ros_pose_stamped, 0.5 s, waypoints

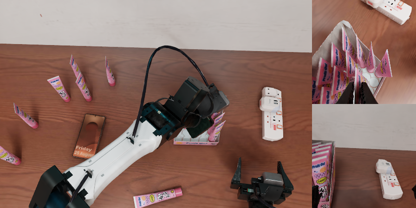R 242 -267 196, 99 -12 -6, -11 -98 15, 96. L 384 -131 198, 39 -56 -73, -86 -51 -5, 6. Camera 75 -4 878, 44 2 -90, 4 -100 0
right_pose: {position: {x: 0.2420, y: -0.2674, z: 0.1959}, orientation: {x: 0.729, y: 0.011, z: 0.678, w: 0.093}}
right_gripper: {position: 0.0956}
left_pose: {position: {x: 0.3836, y: -0.1309, z: 0.1985}, orientation: {x: 0.805, y: -0.466, z: 0.331, w: 0.158}}
left_gripper: {position: 0.0060}

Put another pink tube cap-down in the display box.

right_pose: {position: {x: 0.2421, y: -0.2672, z: 0.1959}, orientation: {x: 0.728, y: 0.011, z: 0.679, w: 0.093}}
left_pose: {position: {x: 0.3839, y: -0.1397, z: 0.1853}, orientation: {x: 0.803, y: -0.471, z: 0.328, w: 0.161}}
left_gripper: {position: 0.0000}
